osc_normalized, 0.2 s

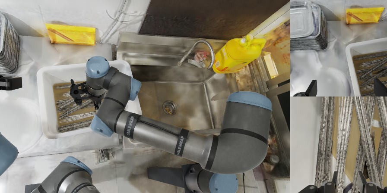R 396 155 85, -14 -2 -99, 95 26 -14, 34. L 375 424 416, 47 0 -88, -1 -100 -1, 88. Camera 146 196 955, 30 -30 -91, -10 -95 28

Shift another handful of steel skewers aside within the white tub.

[0.076, 0.011, -0.058, 0.012, -0.060, 0.087, 0.20, 0.000, 0.000, 0.000, 0.000, 0.000, 0.000, -1.00]
